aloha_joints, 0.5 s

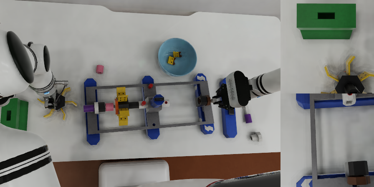R joints 72 71 -18 76 -35 25 -82, 315 -222 99, -1 20 -98, 100 6 0, 14. L joints -82 -72 40 -74 16 -24 -86, 326 330 113, 0 2 -100, 100 0 0, 35. Camera 153 197 892, 23 -17 -96, -5 -98 17
[-1.425, -1.259, 0.697, -1.283, 0.273, -0.412, -1.509, 0.62, 1.265, 1.239, -0.311, 1.325, -0.603, 0.440, -1.440, 0.25]

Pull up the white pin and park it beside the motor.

[-1.425, -1.259, 0.697, -1.283, 0.273, -0.412, -1.509, 0.62, 1.504, 1.031, -0.363, 1.600, -0.599, 0.462, -1.297, 0.12]
